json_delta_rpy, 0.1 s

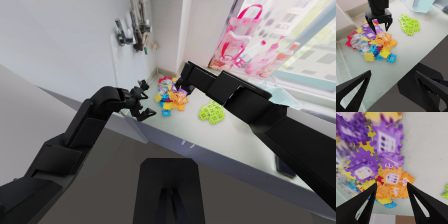R 651 -75 53, 4 12 -99, -54 -84 -12, 67. L 470 108 163, 34 -63 -70, -89 -47 -1, 99. Base. Camera 218 23 531, 51 0 -86, 1 -100 1

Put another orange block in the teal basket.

{"right": {"position": {"x": -1.4, "y": 1.0, "z": -6.4}, "rotation": {"roll": -0.3, "pitch": 0.2, "yaw": 0.1}, "grip": 0.66}}
